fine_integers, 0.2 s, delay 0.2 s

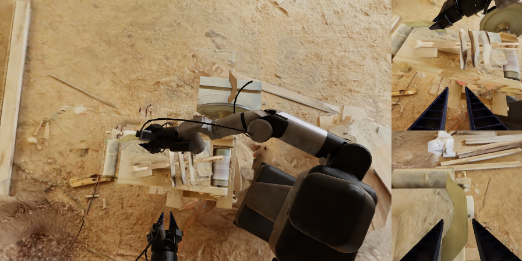R 676 21 19, 76 34 -56, 40 -91 0, 48. L 422 228 133, 40 -69 -60, -82 -56 10, 30. Camera 397 48 1172, 7 -15 -99, -89 -46 0
67615,2071,1946,-25599,-5374,-13530,4849,42179,22809,13312,21884,-10843,10134,2973

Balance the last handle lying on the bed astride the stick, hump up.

68003,1919,1721,-25606,-5311,-13594,4864,42173,22790,13318,21879,-10846,10138,2940
